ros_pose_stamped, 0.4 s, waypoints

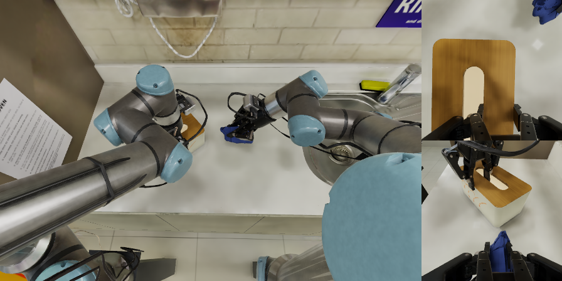R 464 -56 101, -1 64 -76, 100 3 1, 26. L 414 131 96, 0 0 -100, -76 -66 0, 47. Camera 80 -9 755, 47 3 -88, 3 -100 -2
right_pose: {position: {x: 0.4641, y: -0.0558, z: 0.1014}, orientation: {x: -0.654, y: -0.675, z: -0.242, w: 0.243}}
right_gripper: {position: 0.0261}
left_pose: {position: {x: 0.4145, y: 0.1315, z: 0.0962}, orientation: {x: 0.910, y: -0.415, z: -0.002, w: 0.001}}
left_gripper: {position: 0.0471}

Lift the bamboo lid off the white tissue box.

right_pose: {position: {x: 0.4633, y: -0.0556, z: 0.1006}, orientation: {x: -0.654, y: -0.674, z: -0.241, w: 0.244}}
right_gripper: {position: 0.0002}
left_pose: {position: {x: 0.4157, y: 0.1305, z: 0.0972}, orientation: {x: 1.000, y: 0.012, z: 0.003, w: -0.001}}
left_gripper: {position: 0.0071}
